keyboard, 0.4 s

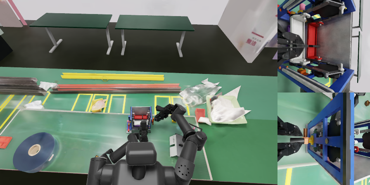R 181 1177 640, -50 86 -1, -2 0 100, 18. L 49 1169 593, -1 50 87, 100 -2 2, 8. Camera 1324, 1 77 64, 100 -1 0

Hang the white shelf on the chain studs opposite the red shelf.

R> d1 w1 z22 L> d1 f7 x8
